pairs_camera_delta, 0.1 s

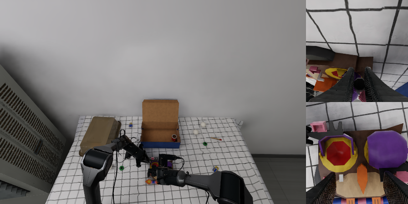R 47 391 814, 1 35 94, 100 8 -4, 57. L -36 364 888, 59 65 47, 5 -62 79, 13. Camera 936, 0 -69 -73

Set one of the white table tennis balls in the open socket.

R: position x=+15 y=-39 z=+12 rotation rx=+2.4 ry=+2.3 rz=+3.8 grip=+9 | L: position x=+0 y=-3 z=+0 rotation rx=+0.1 ry=+0.0 rz=-0.6 grip=-6
